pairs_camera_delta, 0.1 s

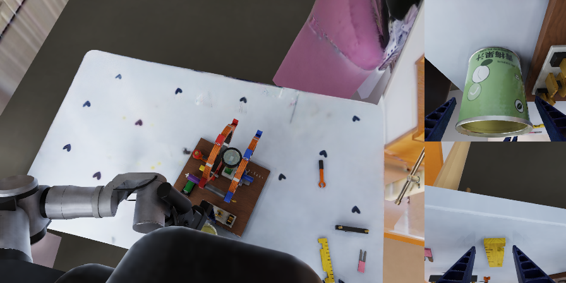R 349 413 799, -2 -14 99, -100 3 -1, 46. L -21 281 811, 37 52 77, 48 -82 33, 98. Camera 915, 0 -37 -93

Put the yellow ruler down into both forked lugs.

R: position x=-1 y=-1 z=+6 rotation rx=+0.1 ry=+0.0 rz=+0.1 grip=+1 | L: position x=+2 y=+3 z=+5 rotation rx=+0.0 ry=+0.0 rz=+0.1 grip=+1
